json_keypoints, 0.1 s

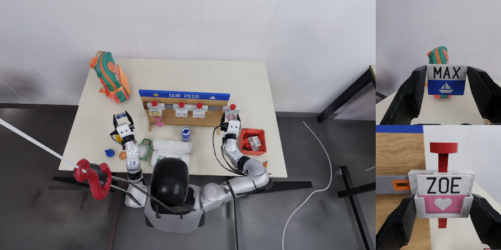R 394 -237 213, 100 -4 1, -4 -100 0, 56. L 346 271 258, 88 41 23, 42 -91 0, 47. Camera -107 -45 1069, 46 1 -89, 4 -100 1
{"right": {"points": [273.7, -232.0, 212.4, 395.3, -199.5, 213.2, 391.9, -275.3, 213.0]}, "left": {"points": [240.5, 222.0, 229.9, 360.5, 240.7, 258.0, 332.4, 301.5, 257.9]}}

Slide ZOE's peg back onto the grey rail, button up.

{"right": {"points": [273.7, -230.9, 212.5, 394.3, -218.3, 213.1, 392.8, -253.6, 213.0]}, "left": {"points": [240.5, 222.2, 229.9, 351.0, 261.1, 258.0, 341.7, 281.2, 257.9]}}
